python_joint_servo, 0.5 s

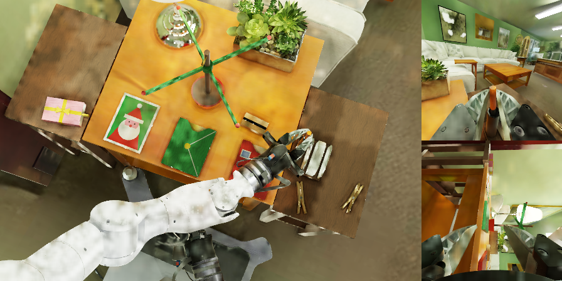R joints -83 -63 0 -60 -43 24 -58, 296 29 35, 78 62 -7, 5 4 100, 65. L joints 55 -100 -13 -30 -48 -30 16, 588 -188 135, 87 -48 -11, -47 -87 10, 12. Camera 224 -60 1336, 20 9 -98, 39 -92 0
right.servo_j([-1.447, -1.106, 0.007, -1.050, -0.753, 0.415, -1.004])
right.gripper.move(0.065)
left.servo_j([0.960, -1.744, -0.233, -0.521, -0.832, -0.526, 0.279])
left.gripper.move(0.012)

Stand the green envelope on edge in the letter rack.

right.gripper.move(0.064)
left.servo_j([0.962, -1.750, -0.235, -0.509, -0.834, -0.542, 0.270])
left.gripper.move(0.036)
